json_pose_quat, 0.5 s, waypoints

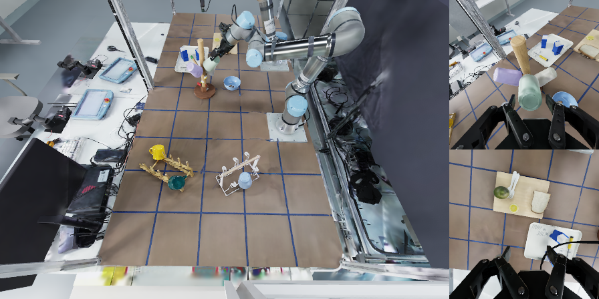R 633 -583 305, -1 1 -100, -17 99 1, 83. L 497 99 336, 50 -28 -82, -67 -72 -16, 72. Camera 447 1137 1015, -2 -49 -87, -100 -1 3
{"right": {"position": [0.633, -0.583, 0.305], "rotation": [0.004, 0.084, -0.996, -0.005], "gripper": 0.083}, "left": {"position": [0.497, 0.099, 0.336], "rotation": [0.035, 0.879, -0.370, 0.300], "gripper": 0.072}}

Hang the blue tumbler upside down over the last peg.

{"right": {"gripper": 0.084}, "left": {"position": [0.485, 0.106, 0.455], "rotation": [0.034, 0.878, -0.370, 0.301]}}
